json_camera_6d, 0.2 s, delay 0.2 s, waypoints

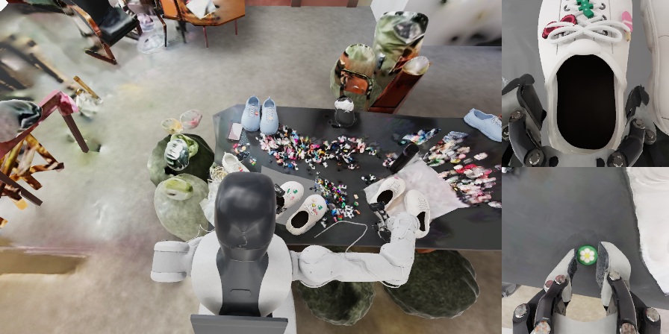R 673 322 1358, -5 26 96, 98 -17 9, 23. L 151 197 1398, 54 -10 84, 69 62 -37, 99. Camera 1364, 0 -51 -86
{"right": {"position": [0.673, 0.322, 1.358], "rotation": [-0.184, -0.951, 0.250, 0.982, -0.165, 0.092], "gripper": 0.023}, "left": {"position": [0.151, 0.197, 1.398], "rotation": [0.476, -0.781, -0.405, 0.694, 0.616, -0.372], "gripper": 0.099}}

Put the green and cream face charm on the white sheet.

{"right": {"position": [0.676, 0.330, 1.364], "rotation": [-0.184, -0.948, 0.258, 0.982, -0.166, 0.092], "gripper": 0.040}, "left": {"position": [0.151, 0.197, 1.398], "rotation": [0.479, -0.778, -0.406, 0.694, 0.619, -0.368], "gripper": 0.059}}
